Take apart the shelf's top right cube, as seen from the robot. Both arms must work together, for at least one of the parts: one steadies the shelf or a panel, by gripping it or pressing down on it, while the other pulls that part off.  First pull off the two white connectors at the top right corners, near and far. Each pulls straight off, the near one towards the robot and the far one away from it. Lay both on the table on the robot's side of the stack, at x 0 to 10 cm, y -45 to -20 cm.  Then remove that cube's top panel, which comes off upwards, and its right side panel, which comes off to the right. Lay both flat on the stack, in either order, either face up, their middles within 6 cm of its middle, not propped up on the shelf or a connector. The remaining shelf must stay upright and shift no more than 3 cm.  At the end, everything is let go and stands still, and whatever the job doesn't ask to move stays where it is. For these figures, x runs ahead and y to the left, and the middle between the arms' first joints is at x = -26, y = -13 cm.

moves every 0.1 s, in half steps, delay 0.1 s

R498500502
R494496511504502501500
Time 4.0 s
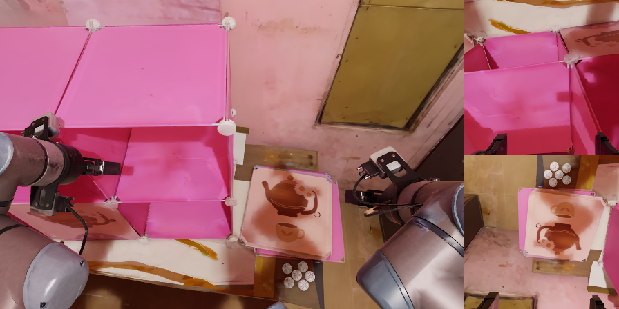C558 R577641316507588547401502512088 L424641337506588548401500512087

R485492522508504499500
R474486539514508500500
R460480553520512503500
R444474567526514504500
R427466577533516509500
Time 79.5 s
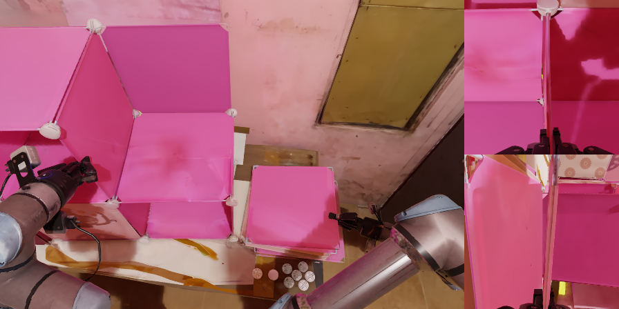C558 R598771354410515540486401506006 L409650346500557582400499500006

hold
hold
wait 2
R500498500502500500521 L500500500500500498534
R500498500502500500521 L500500500500500498534
R500502500497500492521 L501494492500500498534
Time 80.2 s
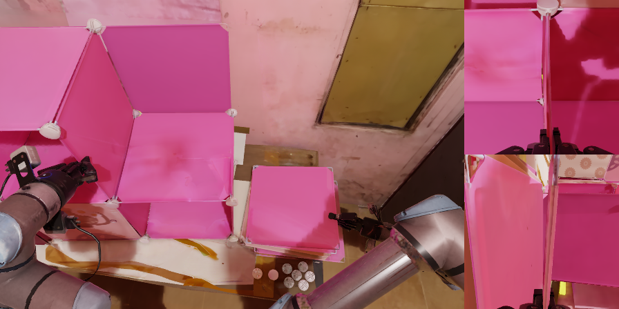C558 R598772354410515540486401506006 L409650346500557582400500500006

R498506500494500485521 L500488484500500500534
R498514500488500472509 L499482478500500500525
R496518501483500461500 L500478472500500500509
R508520497481500459500 L500476472
R519518493483500461500 L500478474
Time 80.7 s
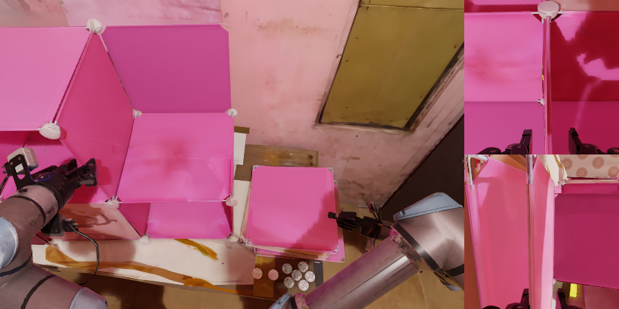C558 R597773354411526539477403510026 L410648344500557582400500500040

R532516486485500466500 L499480476
R536504485489500474500 L499482480
R539492483492500483500 L498484484
R541482483495500491500 L500486486
R541476483 L500488488
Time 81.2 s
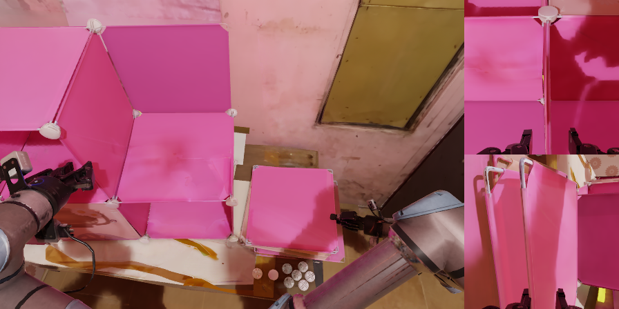C558 R601775352417542536461409517026 L410646340500557582400500500040

R539474483 L500490488
R538474485 L499490490
R534474485 L499490490
R526480487 L499492494
R521480491502502500500 L499492494
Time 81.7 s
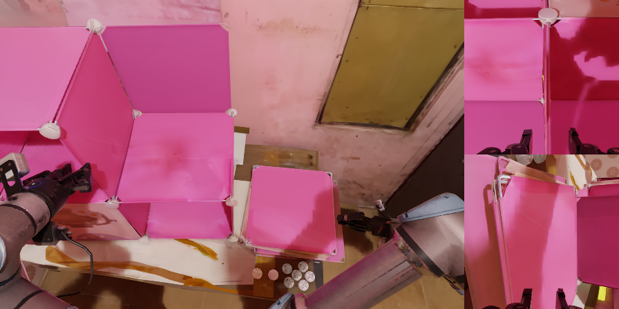C558 R606771350417543535461410518026 L410645339500557582400500500040

R517478492 L499492494
R515476494 L499492492
R515476496502500502500 L499490492
R513476496 L499490492
R513478496 L499492494
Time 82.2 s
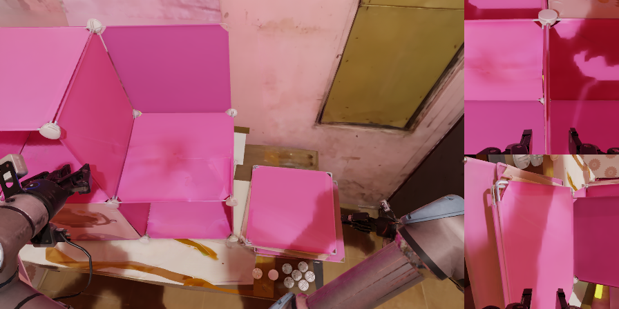C558 R609768349417542536461409517026 L410644338500557582400500500040

R511480495 L499492494
R511482495 L499492494
R508482497502500502500 L499492496
R508484497 L501494496
R508486497 L501494496
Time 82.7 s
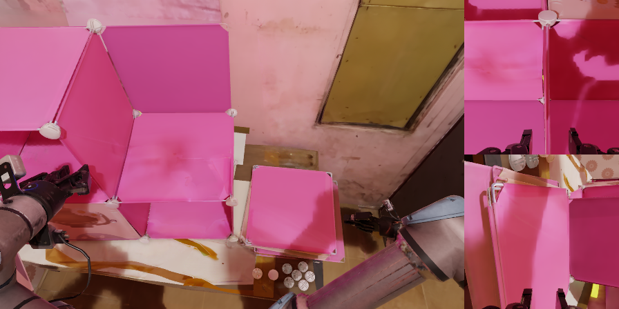C558 R610766348416541536462409517026 L410644337500557582400500500040

R508486497 L501494496
R506488499 L499494496
R506490499 L498494498
R504492499 L499494496
R504496499 L499494496
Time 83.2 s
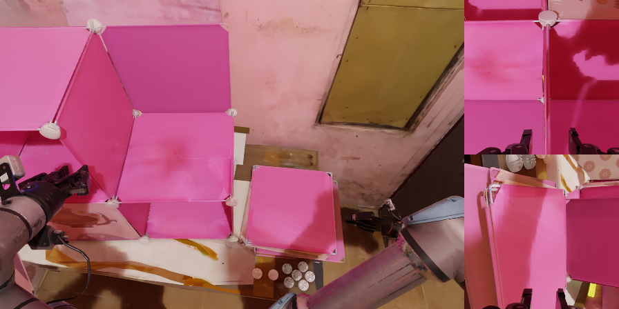C558 R611764348416541536463409516026 L410643336500557582400500500040

R504496499 L499494494
R502498500 L501494494
L501494494
L501494494
L499494494
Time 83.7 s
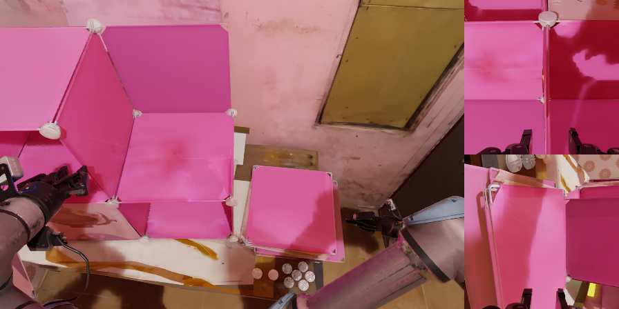C558 R611763348416541536463409516026 L410643336500557582400500500040

L499494494
L499494494
L499494494
L499494496
L501496496
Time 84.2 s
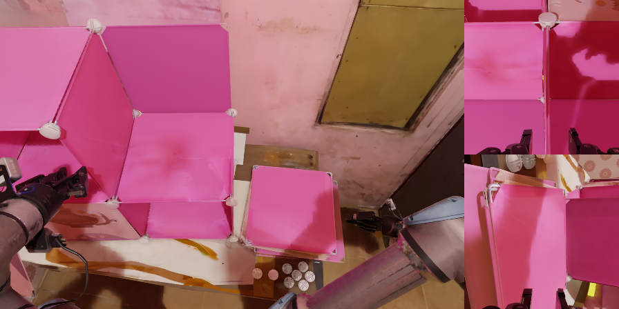C558 R611763348416541536463409516026 L410642335500557582400500500040

L500496498
hold
hold
hold
hold
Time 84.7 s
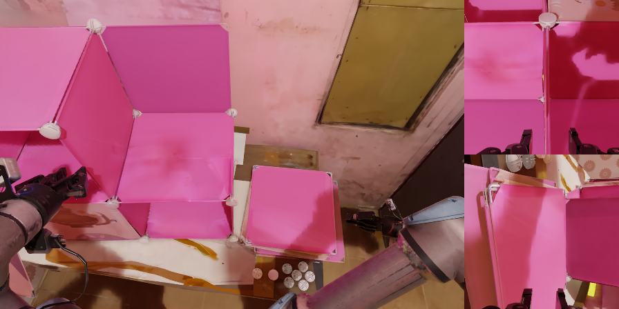C558 R611763348416541536463409516026 L410642334500557582400500500040

hold
hold
hold
hold
hold
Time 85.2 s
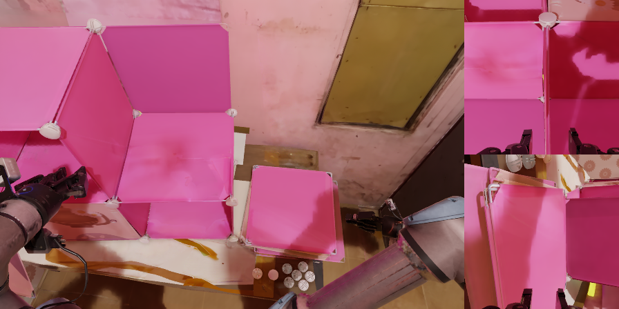C558 R611763348416541536463409516026 L410641334500557582400500500040

hold
hold
hold
hold
hold
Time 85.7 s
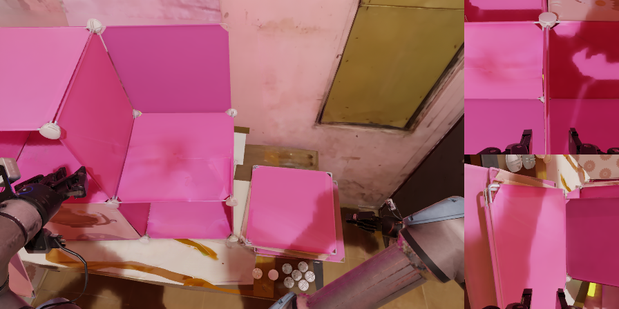C558 R611763348416541536463409516026 L410641334500557582400500500040

done
